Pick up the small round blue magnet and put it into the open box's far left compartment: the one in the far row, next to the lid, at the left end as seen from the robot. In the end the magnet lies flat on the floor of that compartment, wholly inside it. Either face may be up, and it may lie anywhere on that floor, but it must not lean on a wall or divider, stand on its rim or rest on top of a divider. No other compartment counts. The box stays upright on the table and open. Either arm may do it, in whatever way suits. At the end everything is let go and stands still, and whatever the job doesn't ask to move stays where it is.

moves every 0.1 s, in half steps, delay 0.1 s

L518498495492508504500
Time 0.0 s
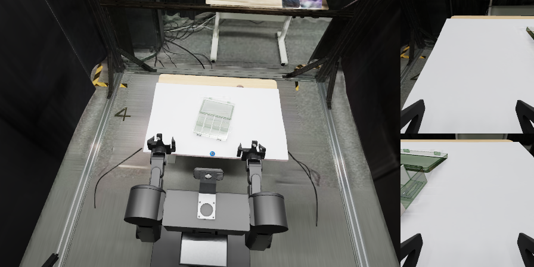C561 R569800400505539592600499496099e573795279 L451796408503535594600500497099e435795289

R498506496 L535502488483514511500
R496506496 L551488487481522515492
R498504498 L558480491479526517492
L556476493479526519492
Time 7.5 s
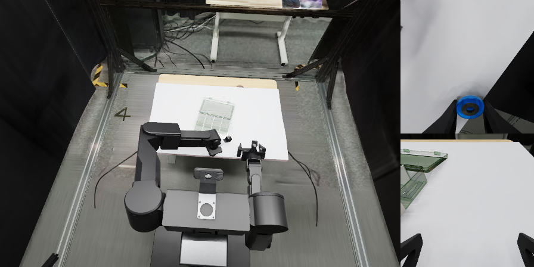C561 R569800400505539592600499496099e573795279 L518810391503600497539496408028e446730381

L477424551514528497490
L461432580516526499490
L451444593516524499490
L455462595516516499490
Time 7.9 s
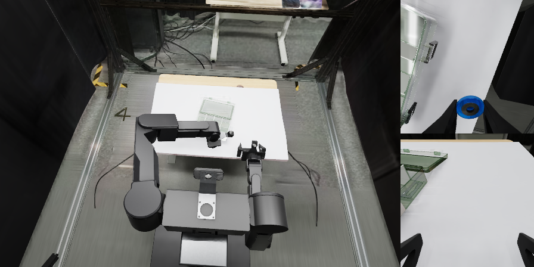C561 R569800400505539592600499496099e573795279 L518796399506600504514503401028e444718383

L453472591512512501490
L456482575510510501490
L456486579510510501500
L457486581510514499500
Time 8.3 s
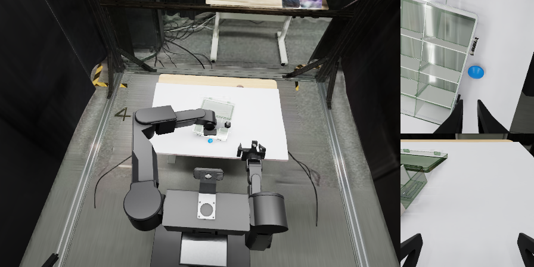C561 R569800400505539592600499496099e573795279 L514790412509599510498511401015e443711384

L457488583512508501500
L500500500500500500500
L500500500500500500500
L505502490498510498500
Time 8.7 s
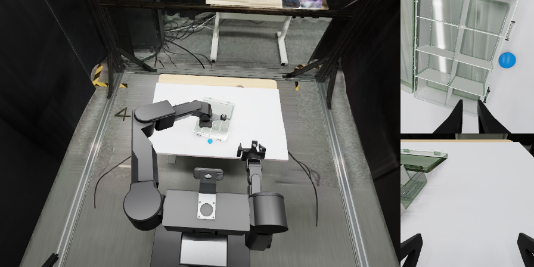C561 R569800400505539592600499496099e573795279 L510788422510598515493516401016e443708384

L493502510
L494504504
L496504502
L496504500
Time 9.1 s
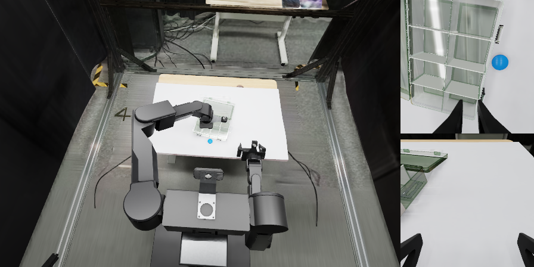C561 R569800400505539592600499496099e573795279 L511788421511598514491515402016e443708384

L496504500
L499504490500488498506
L501504482500474494506
L504506464495472490508
L496512458493468490506
L488516463494466492509
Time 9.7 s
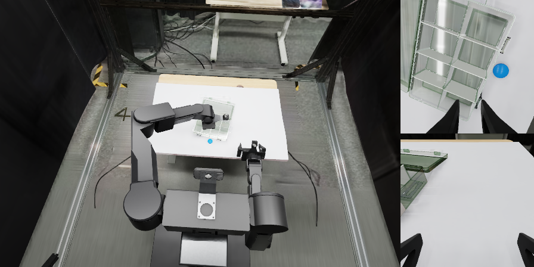C561 R569800400505539592600499496099e573795279 L513787420511598519511517402024e441710384

L494512462494466492506
L498514462493466490508
L498518462495466490506e473548490
L492524464495466490509e475552487
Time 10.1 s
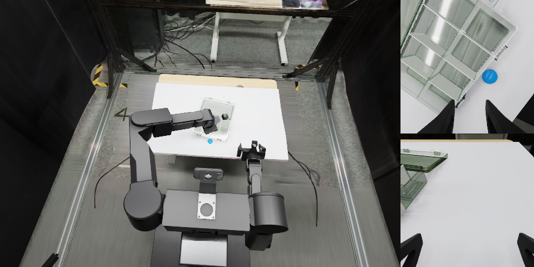C561 R569800400505539592600499496099e573795279 L513789415511597520541514410036e438716383

L494528468495466490506
L491528476496466492508
L493526482496466492506
L497530484495466490506
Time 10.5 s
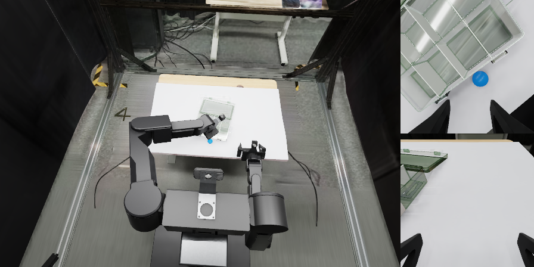C561 R569800400505539592600499496099e573795279 L512794412510597522565510424046e436725381

L501530486495466490500
L503532486495466490500
L511528487497466490500
L515528487497468490500
